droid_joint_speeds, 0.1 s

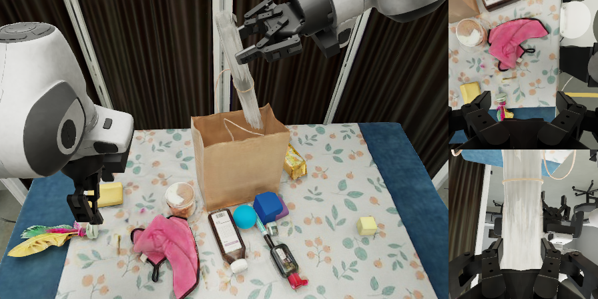R joints 16 3 -15 -105 66 85 20, 510 3 487, -23 90 -37, -96 -27 -6, 47. L joints 0 -40 1 -154 0 112 45, 325 253 290, -3 0 -100, -100 -1 3, 85. Camera -9 29 818, 65 0 -76, 0 -100 0

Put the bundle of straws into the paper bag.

[0.07, 0.13, 0.08, 0.09, 0.06, 0.13, 0.02, 0.65, 0.00, 0.00, 0.00, 0.00, 0.00, 0.00, 0.00, 0.00]
